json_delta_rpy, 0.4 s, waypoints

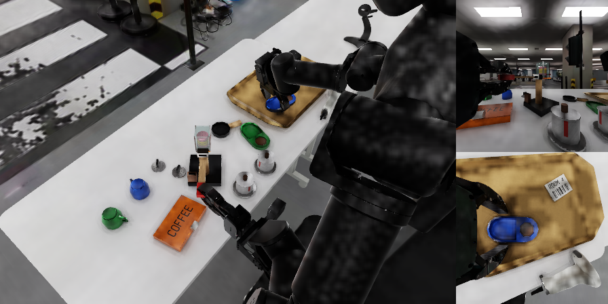R 451 -336 8, -8 -25 -96, -96 29 1, 85. L 354 207 134, 99 -12 0, 0 0 -100, 16. Camera 5 535 918, 38 -48 -79, -78 -62 0

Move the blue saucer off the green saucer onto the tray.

{"right": {"position": {"x": 0.7, "y": 0.9, "z": 0.5}, "rotation": {"roll": 0.1, "pitch": -0.1, "yaw": -0.1}, "grip": 0.89}, "left": {"grip": 0.00}}
